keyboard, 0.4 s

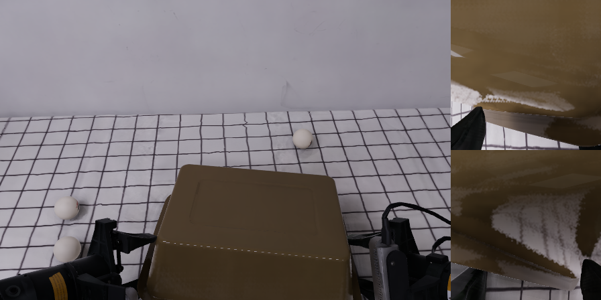R 179 503 251, -55 62 57, -12 -73 67, 59. L -125 498 252, 57 59 57, -8 73 -68, 59. Camera 549, -2 73 69, 100 2 0

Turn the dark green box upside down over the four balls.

R> d7 f4 w2 i10 q11 l13 L> a7 f4 w2 i10 e12 j13
